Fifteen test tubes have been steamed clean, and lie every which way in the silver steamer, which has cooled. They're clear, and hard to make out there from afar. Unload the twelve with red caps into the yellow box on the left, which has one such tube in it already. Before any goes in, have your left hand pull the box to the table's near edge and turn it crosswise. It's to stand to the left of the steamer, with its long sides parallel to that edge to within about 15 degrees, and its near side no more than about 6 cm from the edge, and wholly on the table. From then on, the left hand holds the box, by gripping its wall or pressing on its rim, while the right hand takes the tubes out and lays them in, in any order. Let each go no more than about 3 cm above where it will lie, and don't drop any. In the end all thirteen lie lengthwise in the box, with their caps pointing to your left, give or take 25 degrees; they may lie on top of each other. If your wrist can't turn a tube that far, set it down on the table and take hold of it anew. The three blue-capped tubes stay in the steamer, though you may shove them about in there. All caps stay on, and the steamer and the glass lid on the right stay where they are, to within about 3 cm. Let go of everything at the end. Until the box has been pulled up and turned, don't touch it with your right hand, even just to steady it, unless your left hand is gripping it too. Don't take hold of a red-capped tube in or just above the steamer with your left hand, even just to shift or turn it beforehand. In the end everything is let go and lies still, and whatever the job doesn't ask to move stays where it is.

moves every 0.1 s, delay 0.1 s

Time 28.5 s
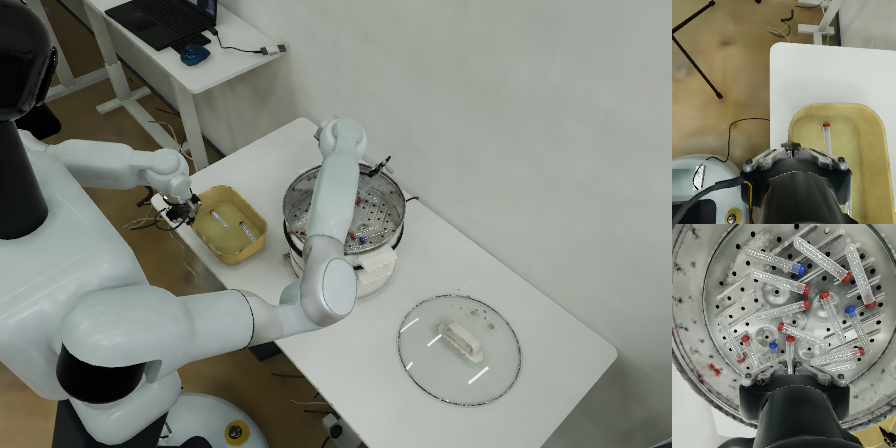C549 R494753480491596528423511437010e491691371 L402780487492595529576486564004e315694465

hold
R501501499
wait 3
R500487498501498499492
R499473495501496499492
R498466496505488496492
R497466498509481494492
R487462497513472491492
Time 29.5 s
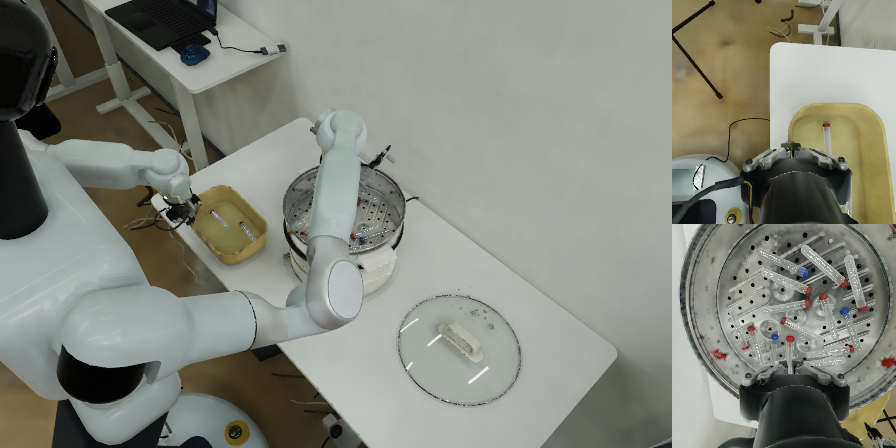C549 R493743478490594532432517429010e494690367 L402780487492595529576486564004e315694465

R480456497516465487492
R467459500518462484492
R460466501517463483492
R449482501515463482492
